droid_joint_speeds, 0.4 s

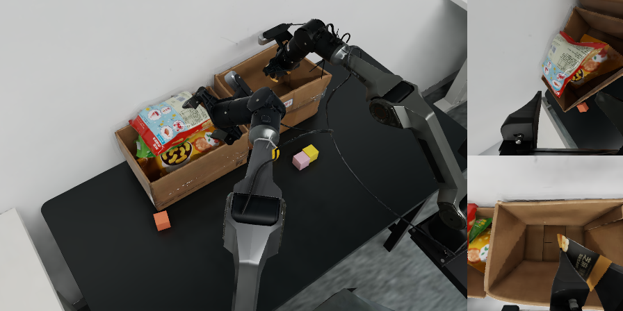R joints 10 139 -138 -3 66 7, 585 -202 200, 46 3 -89, 6 -100 0, 27. L joints -37 122 -110 49 67 4, 485 96 272, 68 35 -64, -52 -38 -77, 98. Camera -139 392 1066, 50 -31 -81, -53 -85 0

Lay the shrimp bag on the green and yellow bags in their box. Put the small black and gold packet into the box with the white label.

[-0.03, 0.60, -0.36, 0.02, -0.02, -0.01, 0.96, 0.00, 0.00, -0.01, 0.00, 0.00, 0.00, 0.02]
